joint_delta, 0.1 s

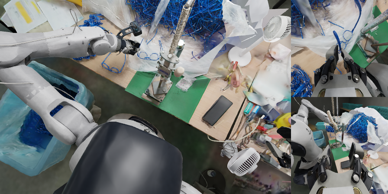R joints -101 -5 133 -93 60 -54 78, 338 -320 439, 26 96 -8, 97 -26 0, 59. L joints 118 24 -96 -116 -20 -5 -15, 456 282 148, 58 -42 -70, -47 -87 14, 6. Camera 134 13 921, 16 11 -98, 57 -82 0

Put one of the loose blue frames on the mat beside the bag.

R500500500500500500500501 L301462702431613403497494
